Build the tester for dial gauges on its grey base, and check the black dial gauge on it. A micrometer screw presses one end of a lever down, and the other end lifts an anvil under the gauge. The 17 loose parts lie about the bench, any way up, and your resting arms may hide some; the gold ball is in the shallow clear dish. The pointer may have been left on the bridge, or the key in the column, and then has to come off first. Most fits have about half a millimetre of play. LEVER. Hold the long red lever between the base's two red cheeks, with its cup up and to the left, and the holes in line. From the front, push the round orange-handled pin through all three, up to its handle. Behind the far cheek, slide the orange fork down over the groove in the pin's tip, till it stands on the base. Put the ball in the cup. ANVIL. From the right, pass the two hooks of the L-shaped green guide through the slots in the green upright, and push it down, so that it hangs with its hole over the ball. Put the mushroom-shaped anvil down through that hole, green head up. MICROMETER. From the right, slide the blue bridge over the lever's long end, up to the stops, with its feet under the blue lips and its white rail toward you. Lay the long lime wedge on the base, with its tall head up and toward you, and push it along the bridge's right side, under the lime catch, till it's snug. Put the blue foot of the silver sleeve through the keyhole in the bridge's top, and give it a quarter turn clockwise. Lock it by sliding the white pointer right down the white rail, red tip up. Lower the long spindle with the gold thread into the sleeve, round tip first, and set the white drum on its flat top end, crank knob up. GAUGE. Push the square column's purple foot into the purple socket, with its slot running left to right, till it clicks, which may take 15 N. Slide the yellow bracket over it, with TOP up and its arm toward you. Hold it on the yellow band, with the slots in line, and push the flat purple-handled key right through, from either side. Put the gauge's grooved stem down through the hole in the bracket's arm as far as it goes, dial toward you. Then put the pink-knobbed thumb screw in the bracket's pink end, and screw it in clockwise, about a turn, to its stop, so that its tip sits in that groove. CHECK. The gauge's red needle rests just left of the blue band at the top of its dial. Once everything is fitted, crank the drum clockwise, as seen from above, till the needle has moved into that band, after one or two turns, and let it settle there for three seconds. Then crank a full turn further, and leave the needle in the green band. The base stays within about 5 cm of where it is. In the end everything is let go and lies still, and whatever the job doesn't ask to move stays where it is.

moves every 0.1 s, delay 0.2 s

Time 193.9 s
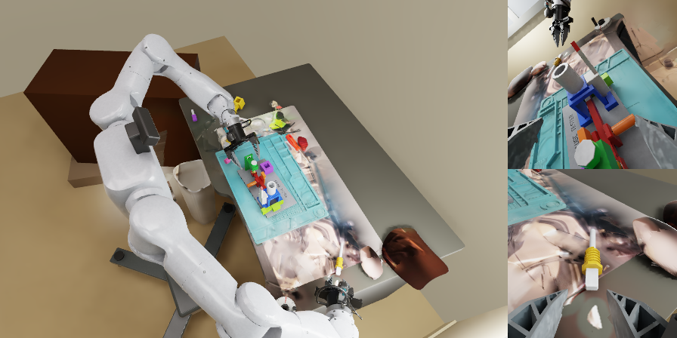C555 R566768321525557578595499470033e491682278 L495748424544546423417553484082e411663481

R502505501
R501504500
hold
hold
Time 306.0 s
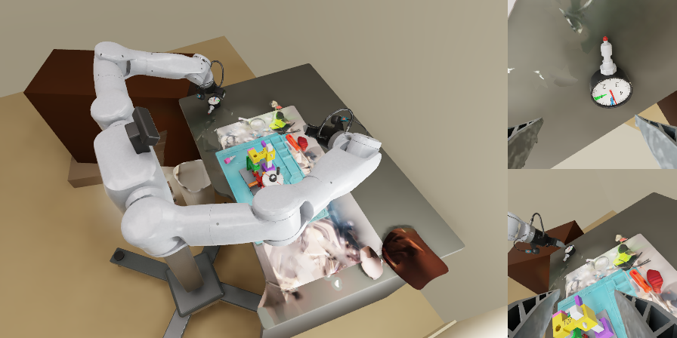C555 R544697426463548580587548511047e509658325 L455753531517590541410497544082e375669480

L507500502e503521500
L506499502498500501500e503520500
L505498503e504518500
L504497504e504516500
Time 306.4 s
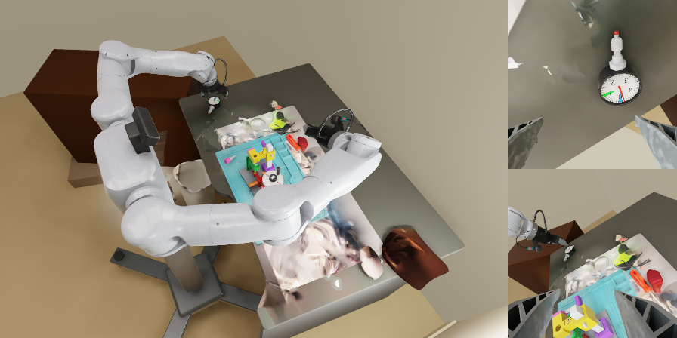C555 R544697426463548580587548511047e509658325 L458753532516591538410498543082e379669481

L503497504499500502500e503515500
L503497504e504513500
L503496504e503511500
L501498502e501510500
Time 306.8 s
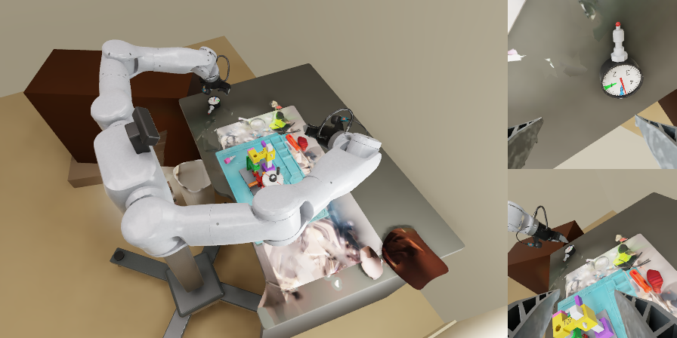C555 R544697426463548580587548511047e509658325 L460750534515592537410498543082e381669482

L500499501500499501500e500510500
L499501500e500510500
L500503499e499510500
L499504499e499510499
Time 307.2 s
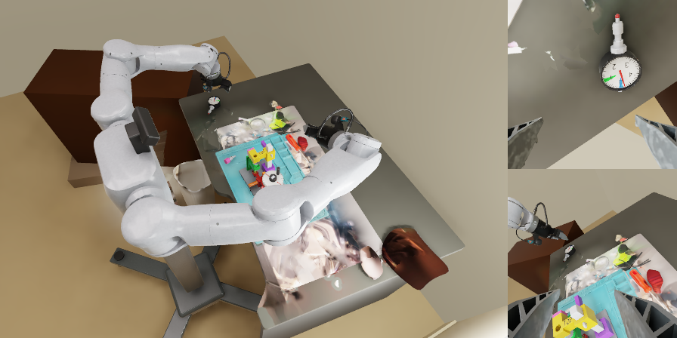C555 R544697426463548580587548511047e509658325 L461748536515592537410497542082e382669482

L499504498e499510499
L499504498e498510499
L499504498e499510499
L499503499e498510499
L499502499e498510499
Le498510499
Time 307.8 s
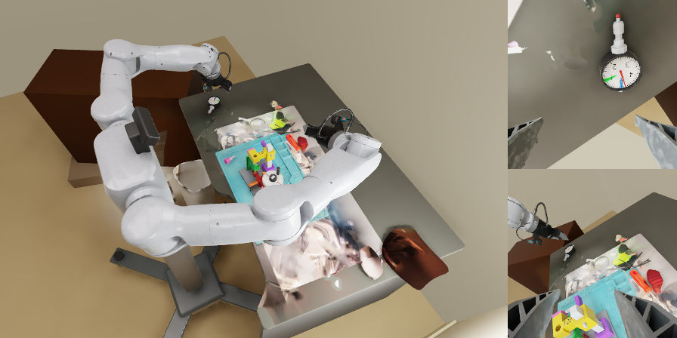C555 R544697426463548580587548511047e509658325 L461748535514592537409497542082e382669482

Le498509499
Le498509499
L493508503498498500500
L487516505496496501500
L480522508494494502500
L482521508494494501500
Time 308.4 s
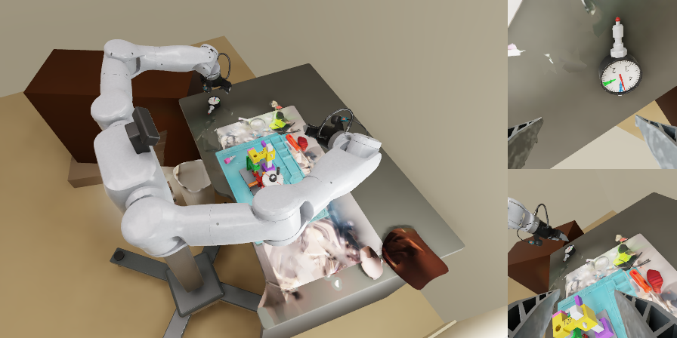C555 R544697426463548580587548511047e509658325 L459751536514593535409498541082e383669482

L484518508495495501500
L487515506496496501500
L493508504e506492501
L495507503e507490501
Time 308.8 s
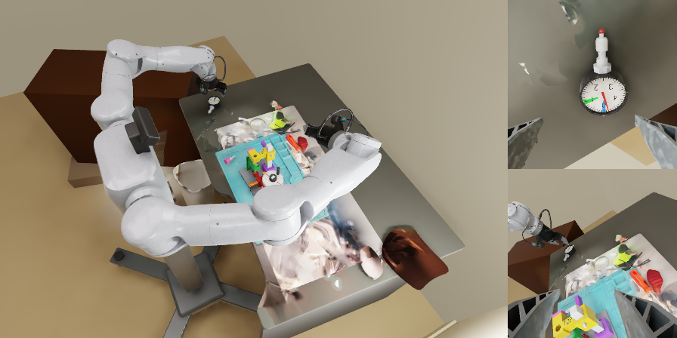C555 R544697426463548580587548511047e509658325 L453759539510595529406499534082e384669482

L499503506500499499500
L500503505
L500503505500499500500
L499505503499499500500
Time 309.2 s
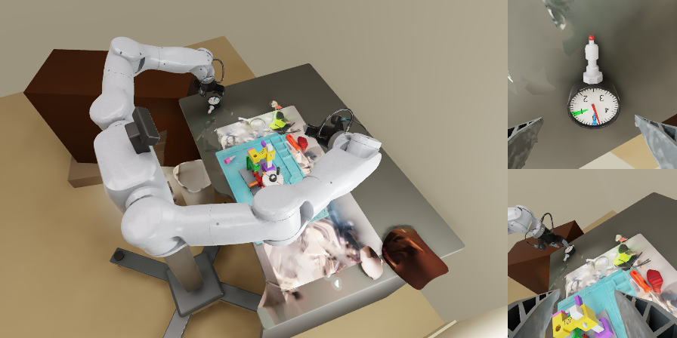C555 R544697426463548580587548511047e509658325 L450763539508596526405499532082e387667483

L497507502e509492501
L496507502499499500500e510490501
L499500505
L503496505
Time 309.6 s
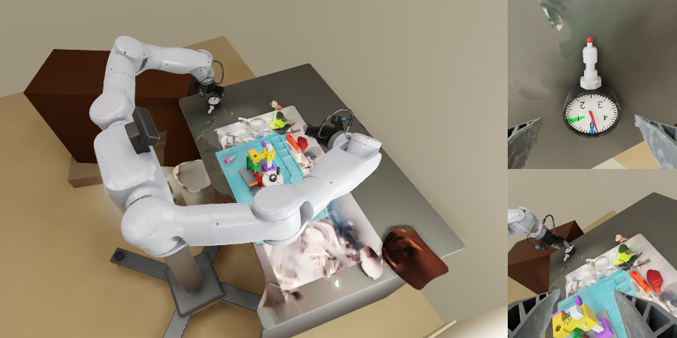C555 R544697426463548580587548511047e509658325 L449767540508597525405500531082e389666483

L503496503
L503496502
L503497501
L503497501
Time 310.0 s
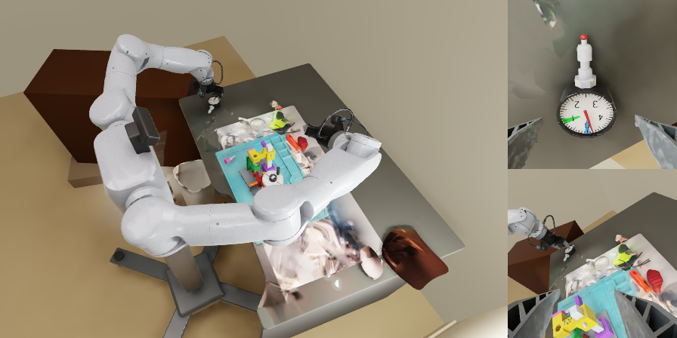C555 R544697426463548580587548511047e509658325 L448767541507597525405499530082e390665483

L502497501
L501498501
hold
hold
hold
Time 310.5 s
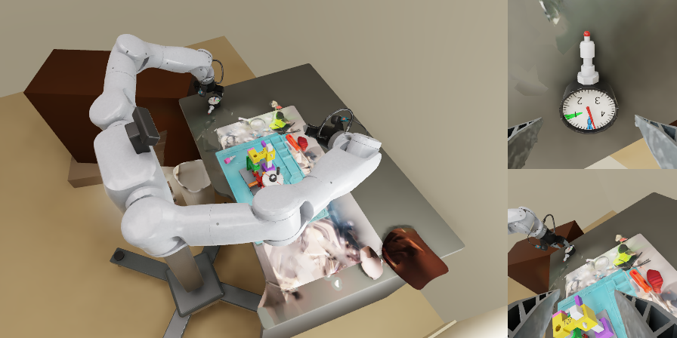C555 R544697426463548580587548511047e509658325 L449766541508596525405500530082e391665483

L501508502
L502517505
L499526505
L497528505e530501500
L496522503e528498500
L494513505501500503500
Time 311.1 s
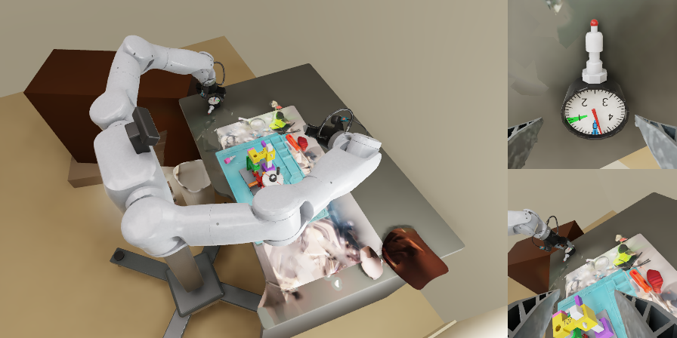C555 R544697426463548580587548511047e509658325 L451772543510596525405502530082e396666483

L500504504500499501466
L499503501500500501466
L497504499500500501478
L497503498500500501486
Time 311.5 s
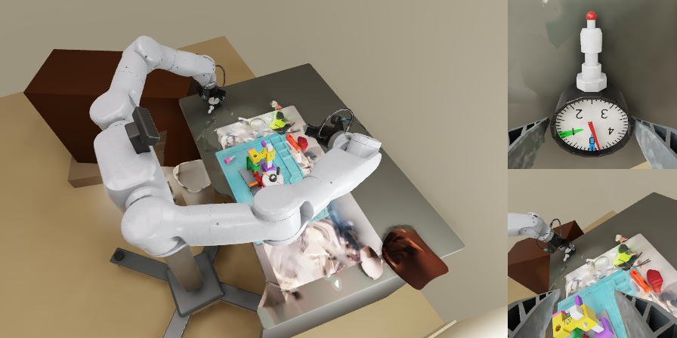C555 R544697426463548580587548511047e509658325 L451776544509596525404501529067e402666483

L497503498500500501485
L498503498499500501485
L498501498
L498499498
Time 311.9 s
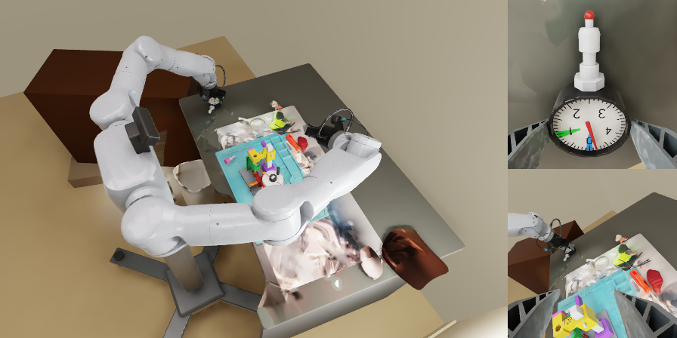C555 R544697426463548580587548511047e509658325 L451776544508596525404501529064e402666483

L498492499
L499484499e498484499
L500479502e497482499
L501478502
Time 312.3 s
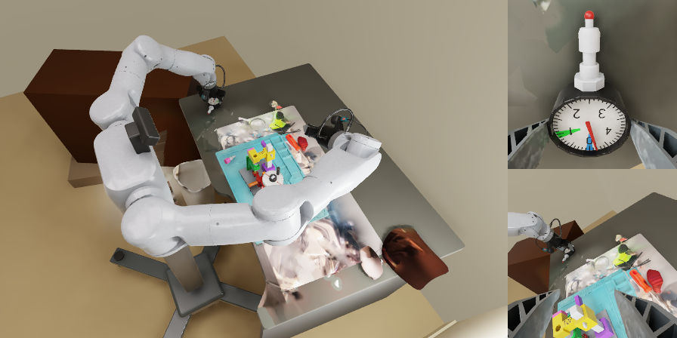C555 R544697426463548580587548511047e509658325 L450774543507597524404500529064e402665483

L503486501
L501494501
hold
hold
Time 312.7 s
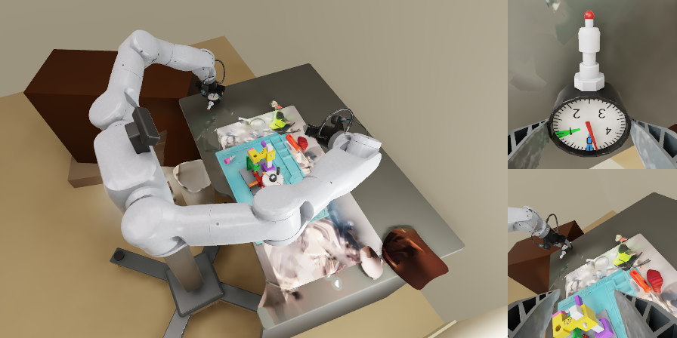C555 R544697426463548580587548511047e509658325 L451768544508597524404500530064e400660483

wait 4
R497504506 L506496493501502499490
R494507511 L513491485502503498490
R491510516 L521487478504506496490
R490511518 L525484476506509495490
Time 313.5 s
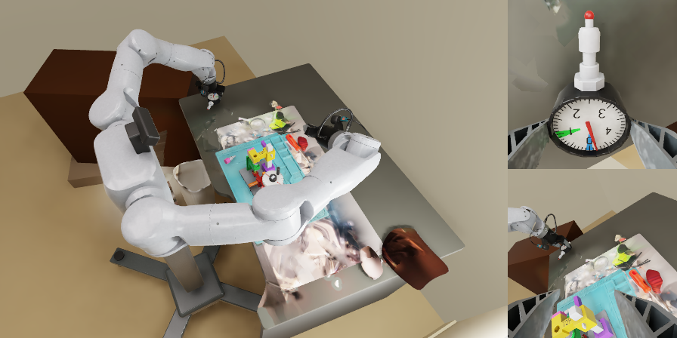C555 R543698427464548580587548511047e509658326 L451767542508596526405500531064e399659482

R491509515 L521487478505508495490
R492508513 L521487478505509495490
R493508514 L522486476506510495490
R493507513 L521487476506509495490
